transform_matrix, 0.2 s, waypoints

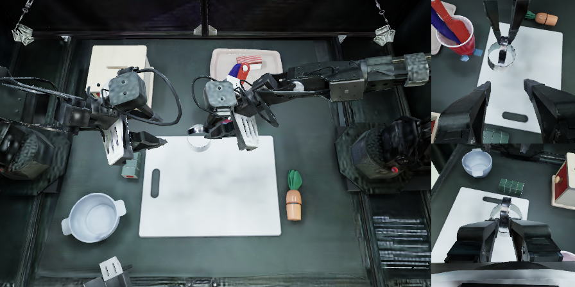R 0 -17 201, -13 71 -69, 98 21 3, 10. L -17 79 248, 15 -70 -70, -97 -24 4, 40. Camera -241 -26 766, 36 -1 -93, 0 -100 1
right matrix: -0.163 0.977 -0.134 0.000 0.668 0.210 0.714 -0.017 0.726 0.027 -0.687 0.201; gripper: 0.010
left matrix: 0.194 -0.970 0.146 -0.017 -0.669 -0.239 -0.704 0.079 0.718 0.039 -0.695 0.248; gripper: 0.040

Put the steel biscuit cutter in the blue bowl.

right matrix: -0.172 0.973 -0.153 -0.005 0.659 0.229 0.716 0.003 0.732 0.023 -0.681 0.211; gripper: 0.000
left matrix: 0.173 -0.971 0.164 -0.033 -0.674 -0.239 -0.700 0.078 0.718 0.011 -0.695 0.250; gripper: 0.039
